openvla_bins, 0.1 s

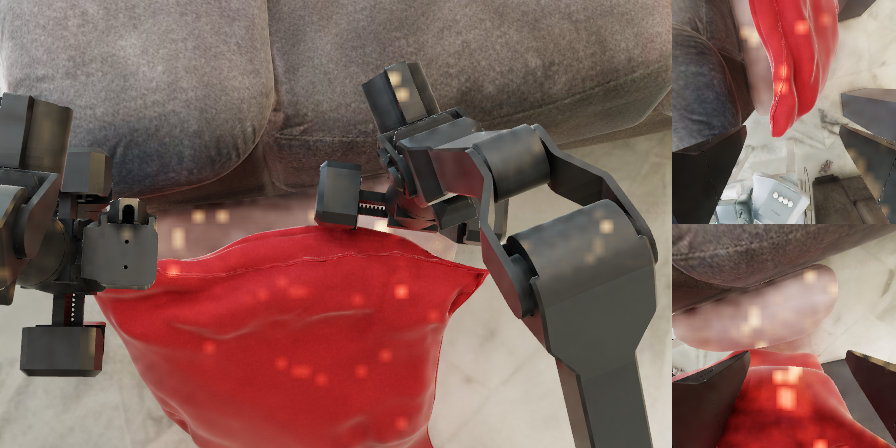R 66 -4 1021, -11 19 97, 99 13 9, 86. L -212 44 865, 12 18 98, -1 98 -18, 86. Camera 991, 0 -23 -97

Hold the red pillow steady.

128 130 127 128 128 128 255 128 128 128 128 128 128 255
